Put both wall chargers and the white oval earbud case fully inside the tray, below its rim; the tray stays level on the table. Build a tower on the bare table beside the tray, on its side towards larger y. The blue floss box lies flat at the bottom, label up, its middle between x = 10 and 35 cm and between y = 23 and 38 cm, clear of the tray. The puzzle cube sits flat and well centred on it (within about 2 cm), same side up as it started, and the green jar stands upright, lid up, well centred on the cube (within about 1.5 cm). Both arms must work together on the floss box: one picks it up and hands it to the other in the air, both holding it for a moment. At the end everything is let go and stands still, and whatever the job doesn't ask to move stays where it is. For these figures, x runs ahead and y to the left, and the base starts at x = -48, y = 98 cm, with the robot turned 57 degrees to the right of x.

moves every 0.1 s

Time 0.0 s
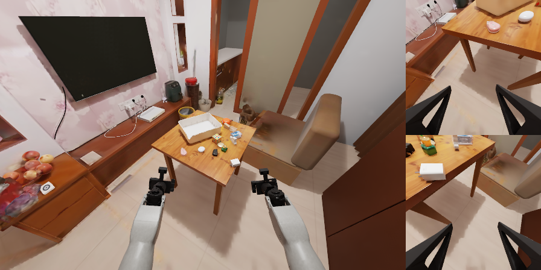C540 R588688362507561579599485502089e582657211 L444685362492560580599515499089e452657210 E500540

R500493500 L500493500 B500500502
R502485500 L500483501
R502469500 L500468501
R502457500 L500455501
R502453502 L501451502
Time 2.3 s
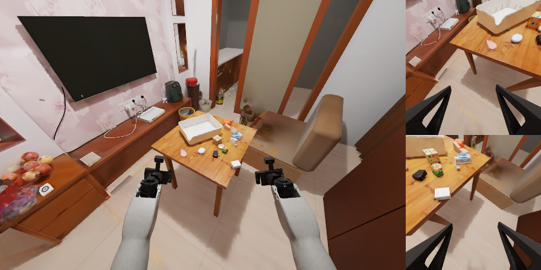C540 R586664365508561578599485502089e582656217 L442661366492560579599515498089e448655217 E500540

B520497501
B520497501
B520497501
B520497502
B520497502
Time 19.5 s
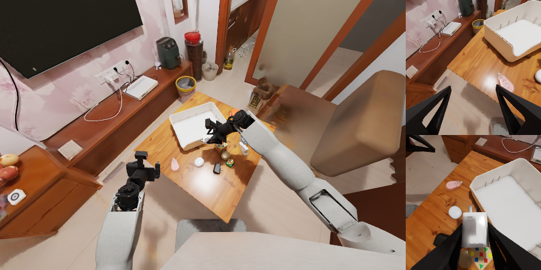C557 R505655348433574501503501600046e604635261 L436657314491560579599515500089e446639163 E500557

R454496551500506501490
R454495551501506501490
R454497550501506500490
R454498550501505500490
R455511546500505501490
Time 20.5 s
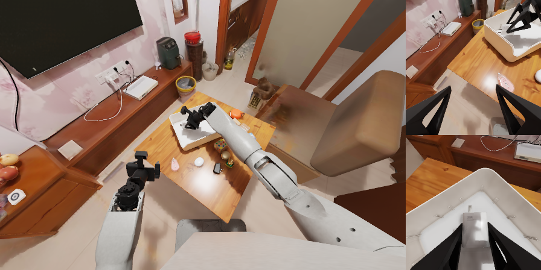C557 R475675383433574513519500598046e563626281 L436657314491560579599515500089e446639163 E500557

R499528498
R498519499
R497510499
R495502501
R496501501501499500523
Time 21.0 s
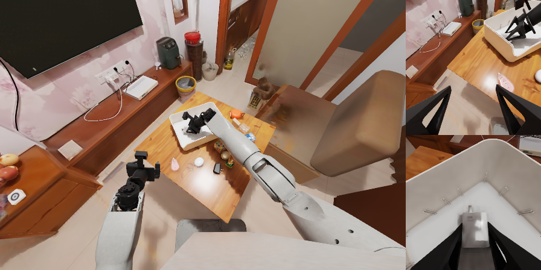C557 R476683382434574513520501598046e562628280 L436657314491560579599515500089e446639163 E500557

R497500501501499500523e501497504
R497500501500500499521
R499499502
hold
hold
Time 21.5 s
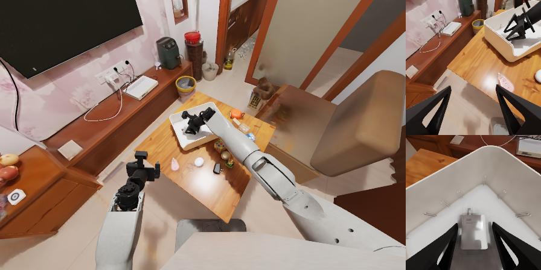C557 R475682383433573513520501598067e562627281 L436657314491560579599515500089e446639163 E500557

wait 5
R502494499
R503487499
R506472498501498501500
R511463498500497501500
R519453493501493500500
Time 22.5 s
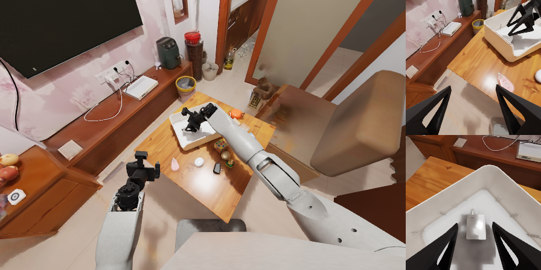C557 R476671381433573510516501599067e568627281 L436657314491560579599515500089e446639163 E500557

R523448488501489500500
R529452477501485500500
R533462467501484500500
R535480455501483500506
R536496448501482499505
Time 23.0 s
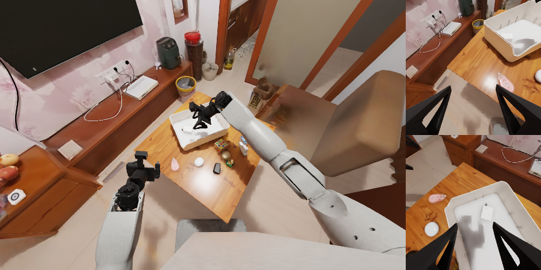C557 R489651366432573493489499599070e587626281 L436657314491560579599515500089e446639163 E500557

R535505443500482499505
R533505443499482499500
R530510445500482500500
R528517446500483500500
R518531456500485500500e527502483
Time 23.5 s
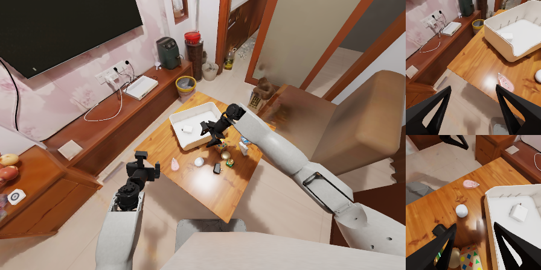C557 R504656340438574473459499591073e604628272 L436657314491560579599515500089e446639163 E500557

R510544464499487500500e516502488
R502543482499491500500
R496535491499494500500
R493524497
R493515499
